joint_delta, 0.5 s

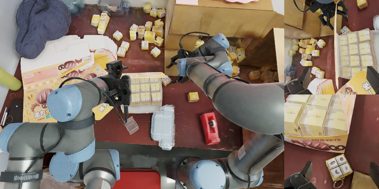R joints -80 -111 -114 -52 132 -103, 486 -139 75, -22 63 -74, 95 33 0, 88. L joints -85 -40 -134 -60 66 87, 309 59 351, 58 -35 -74, -81 -10 -58, 87. Camera 20 -16 968, 36 2 -93, 8 -100 1

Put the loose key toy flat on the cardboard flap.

R510476537430488413471 L480481488539512483458
